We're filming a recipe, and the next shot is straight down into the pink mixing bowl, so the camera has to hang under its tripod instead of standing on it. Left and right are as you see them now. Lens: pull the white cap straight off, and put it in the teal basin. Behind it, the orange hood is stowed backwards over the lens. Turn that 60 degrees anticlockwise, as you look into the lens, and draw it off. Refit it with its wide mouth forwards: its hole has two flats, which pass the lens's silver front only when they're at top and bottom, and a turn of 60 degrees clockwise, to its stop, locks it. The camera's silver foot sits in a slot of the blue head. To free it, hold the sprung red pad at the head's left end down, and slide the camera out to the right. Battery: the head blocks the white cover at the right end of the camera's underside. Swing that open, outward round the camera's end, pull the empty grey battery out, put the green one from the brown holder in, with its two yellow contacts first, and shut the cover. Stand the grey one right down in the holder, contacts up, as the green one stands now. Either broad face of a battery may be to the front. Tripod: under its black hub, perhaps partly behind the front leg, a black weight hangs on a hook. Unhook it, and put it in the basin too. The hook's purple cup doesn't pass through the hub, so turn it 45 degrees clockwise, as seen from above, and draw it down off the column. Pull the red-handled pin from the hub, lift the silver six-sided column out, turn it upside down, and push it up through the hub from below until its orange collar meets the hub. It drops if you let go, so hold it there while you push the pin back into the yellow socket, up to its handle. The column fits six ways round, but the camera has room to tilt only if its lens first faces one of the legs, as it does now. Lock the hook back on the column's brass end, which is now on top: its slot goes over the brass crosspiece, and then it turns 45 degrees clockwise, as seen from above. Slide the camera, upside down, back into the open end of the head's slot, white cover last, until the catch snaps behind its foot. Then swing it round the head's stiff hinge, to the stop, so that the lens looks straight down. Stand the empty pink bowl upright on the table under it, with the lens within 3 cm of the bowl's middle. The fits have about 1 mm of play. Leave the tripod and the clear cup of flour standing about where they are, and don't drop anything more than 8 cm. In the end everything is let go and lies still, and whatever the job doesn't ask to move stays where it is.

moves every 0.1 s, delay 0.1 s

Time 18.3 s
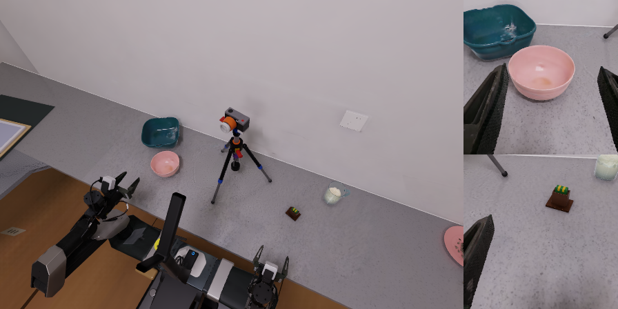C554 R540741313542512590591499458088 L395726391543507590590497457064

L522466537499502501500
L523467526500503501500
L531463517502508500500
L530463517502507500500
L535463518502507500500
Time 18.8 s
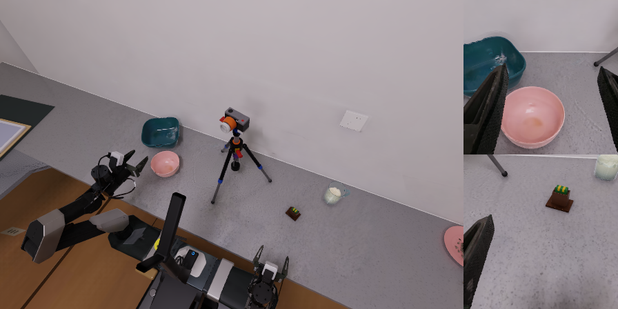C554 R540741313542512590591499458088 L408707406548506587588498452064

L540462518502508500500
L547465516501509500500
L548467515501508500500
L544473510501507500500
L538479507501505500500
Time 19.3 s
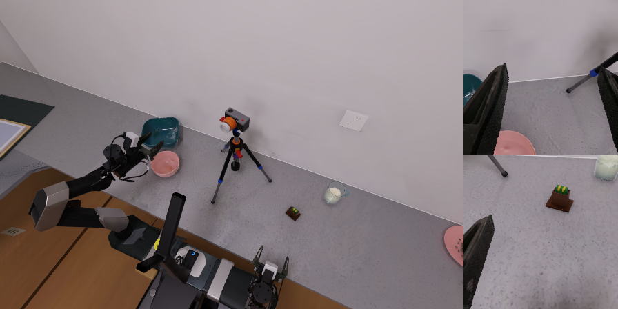C554 R540741313542512590591499458088 L427692412558504581581499442064

L535482504501505499500
L523488502501504500500
L523490501501503500500
L529487500501503499500
L536485499501505499500
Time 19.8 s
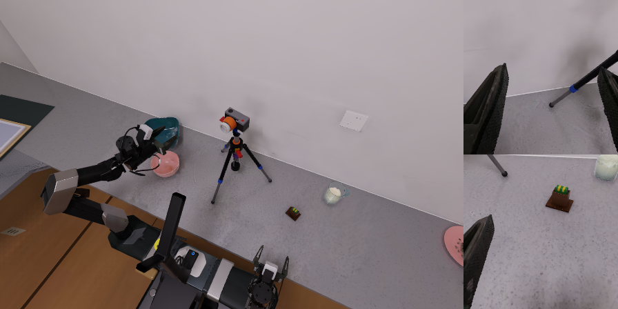C554 R540741313542512590591499458088 L441685413563503577577499437064

L524491500500503500500
L523491498501503500500
L529490496501503500500
L536488495501504499500
L525493496500503500500
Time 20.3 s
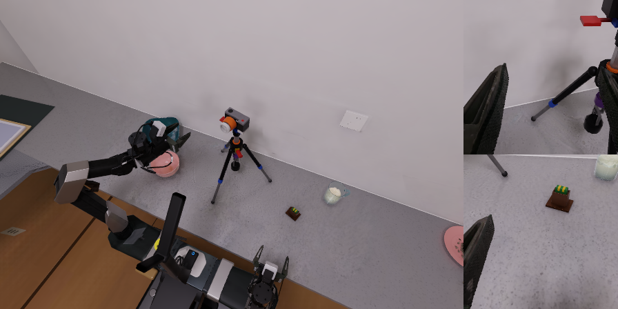C554 R540741313542512590591499458088 L458679412569501573573499431064

L524494494500503500500
L529492492501503499500
L536491490501504499500
L525496493500503500500
L522495493
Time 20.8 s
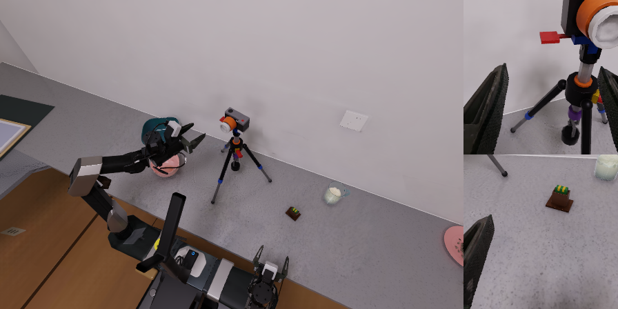C554 R540741313542512590591499458088 L470678408572501569569500428064

L523494493
L526494491501500499500
L522498493
L517498496501497500500
L513496498501494499500
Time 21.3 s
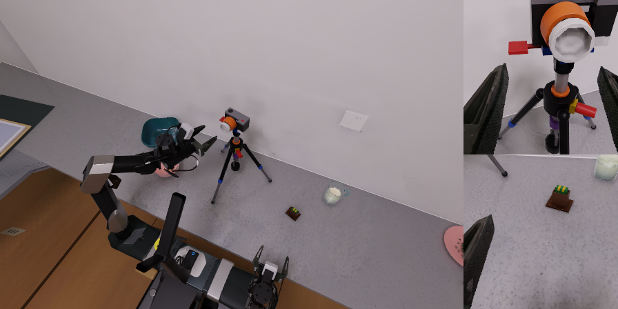C554 R540741313542512590591499458088 L480676404572501570570500428064

L512498498500495499500
L510498498500496499500
L508497500500496499500
L507497500500497499500
L505498500
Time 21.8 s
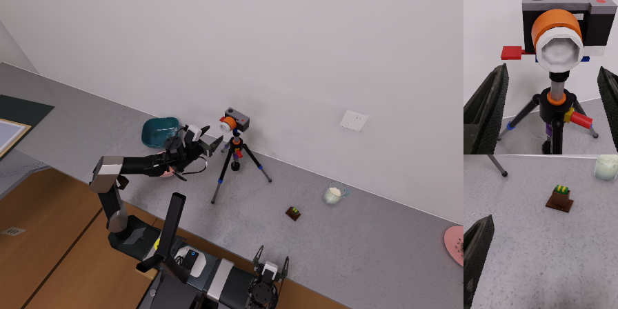C554 R540741313542512590591499458088 L486675404565500576576499435064

L505498500500497500500
L505498500500496500500
L504499499
hold
L499498501
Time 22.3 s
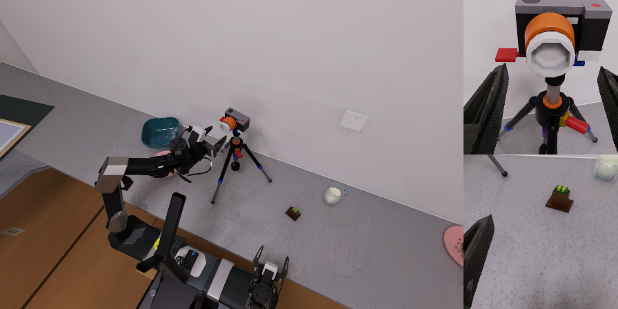C554 R540741313542512590591499458088 L488675403563500578578499437064

L499498501
L499498501
hold
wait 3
L503504507
L507507512500499500500
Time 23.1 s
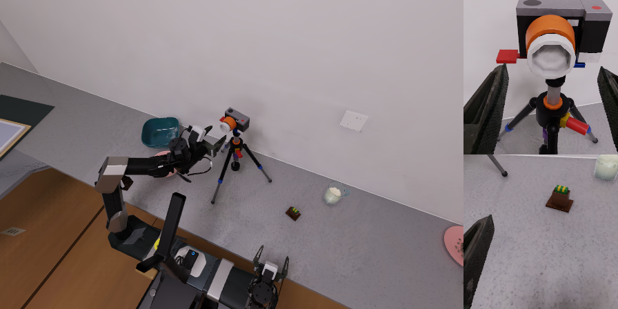C554 R540741313542512590591499458088 L488675403563500578578499437064

L506507511
L506505510
L506502510500499500500
L505502511
L504503508
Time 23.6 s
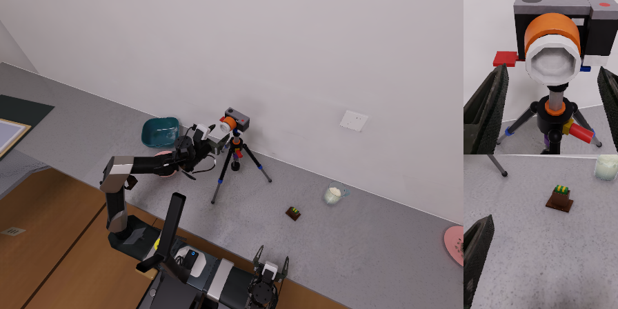C554 R540741313542512590591499458088 L491677407562500579579500438064

L504502507
L504500507
L504500508
L503501507
L503501506
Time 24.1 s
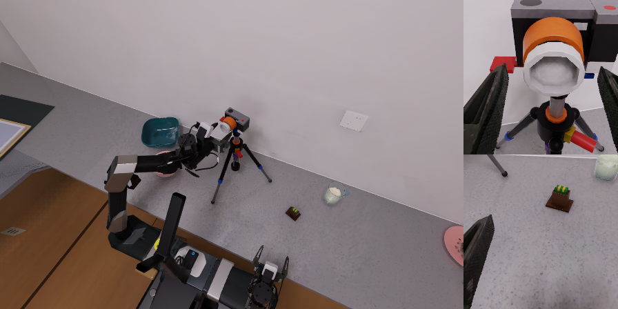C554 R540741313542512590591499458088 L493678410562500579579500438064

L502500505
L501500504
L500500502
L500501502499500500460
L500501501499500500460
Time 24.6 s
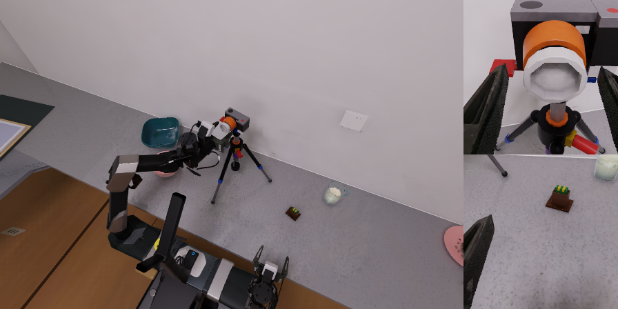C554 R540741313542512590591499458088 L494678411562500579579500438057

L500500501500500500460
L500500501500499499460
L500500501500499500460
L500500501500500500460
hold
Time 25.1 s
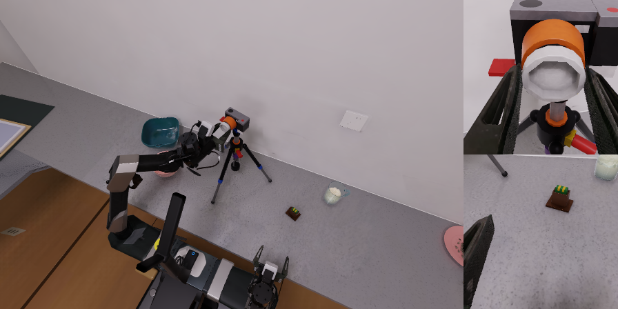C554 R540741313542512590591499458088 L494678411562500579579500438043

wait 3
L498499497
L496499494
L493499489
L491499486
L487502486500500501490
L483505488500500503490
R501493503500500500482 L484513502499499505490
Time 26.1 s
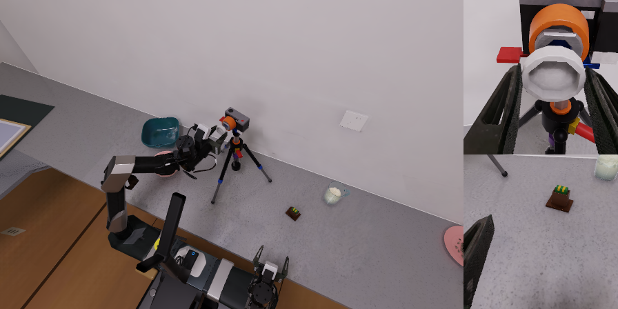C554 R540741313542512590591499458088 L489680408560503580580502440043

R503485507500500500482 L486517516498497506490
R504482508500500500490 L487521523498496507490
R505479513 L488522525497497508490
R507475517 L488524525497497508490
R509472520 L487523527497496508490
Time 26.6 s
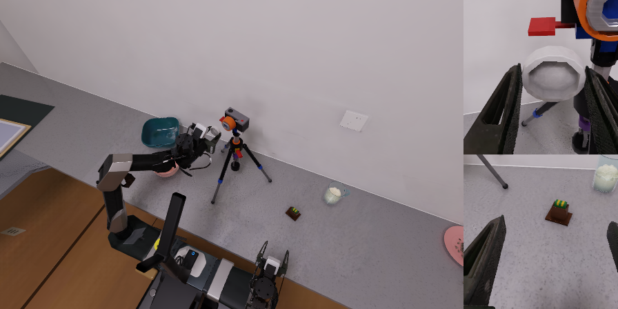C554 R542733317542510590591499458071 L483688417556511582582509443043

R505483515 L491516518498498505490
R507486519 L491514518498498504490
R509483525 L490516522497498505490
R512481530 L487519527496497505490
R511488523 L491515520497497504490
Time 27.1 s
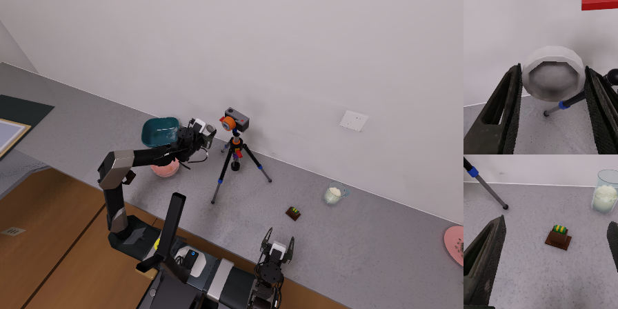C554 R545722326541509591591500459071 L478697428550520584583514447043

R510487518498503500500 L489514520497497504490
R503481518 L488516523496498504490
R492474524501495499500 L484519528496497504490
R494483517500497499500 L489513519497497503490
R496485516500498499500 L488513517497497503490
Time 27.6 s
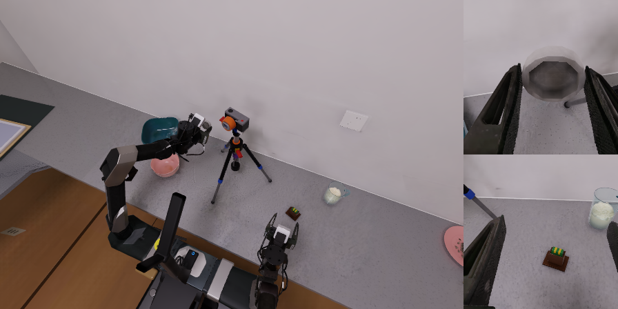C554 R548712336544509589590499456071 L471706441543529585585518451043

R497480518 L485515520496498503490
R498475521501499498500 L480519526495497503490
R498484515 L486513518496497503490
R496484518501499499500 L486513516496497502490
R495478523 L483514518495498502490
